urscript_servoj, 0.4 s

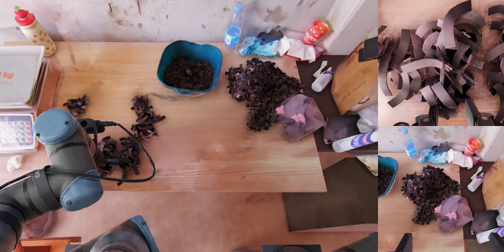R joints -72 -53 -111 -78 83 16, 373 -324 433, 51 1 -86, 1 -100 0, 88. L joints -62 -76 -153 -42 92 23, 284 277 21, 0 0 -100, 9 -100 0, 35. Camera 86 13 753, 43 0 -90, 0 -100 0
servoj([-1.2546, -0.9302, -1.9391, -1.3530, 1.4399, 0.2721]) # right
rq_move(0) # right
servoj([-1.0787, -1.3279, -2.6632, -0.7402, 1.5975, 0.3994]) # left
rq_move(152) # left

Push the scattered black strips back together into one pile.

servoj([-1.1652, -1.5480, -2.4842, -0.7003, 1.5954, 0.3138]) # left
rq_move(151) # left
